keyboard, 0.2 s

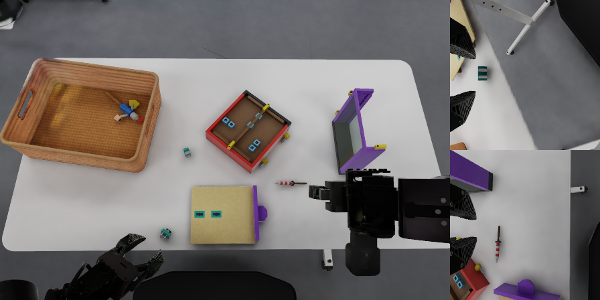R 240 715 203, 0 94 34, -100 0 -2, 25. L -161 820 92, 35 79 51, -82 -1 57, 46. Camera 872, 2 92 39, 100 -2 0

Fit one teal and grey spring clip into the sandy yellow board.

L> d7 f14 w10 x6
